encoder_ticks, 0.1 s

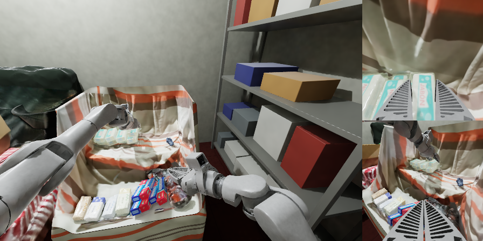R joints -59 -17 -20 -144 4 -63 23, 478 72 103, 62 66 -42, 73 -69 0, 0. L joints -7 31 39 -56 -67 42 27, 862 337 97, 78 11 -61, 17 -98 5, 59. Base. Camera 38 27 566, 89 0 -46, 0 -100 0
1380,1859,1820,406,2088,1335,2315,0,1969,2399,2488,1406,1282,2526,2353,59,0,0,2048

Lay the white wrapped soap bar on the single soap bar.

1380,1859,1820,406,2088,1335,2315,0,1969,2399,2490,1409,1284,2523,2351,53,0,0,2048
